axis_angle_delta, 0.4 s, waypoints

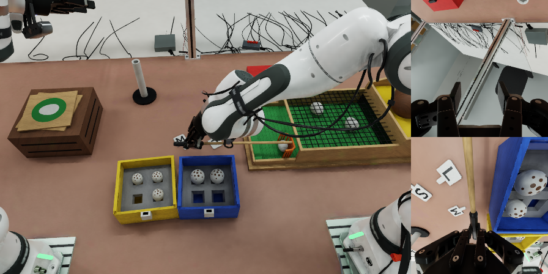R 355 41 99, 1 50 -86, -100 3 0, 17. L 615 311 472, 57 -68 -45, 51 73 -46, 50. Camera -195 7 869, 60 -4 -80, -7 -100 0

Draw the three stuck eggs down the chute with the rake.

right position: 0.2 4.6 -0.4; rotation: 0.17 -0.51 0.84 0.5; gripper: 0.0
left gripper: 5.0
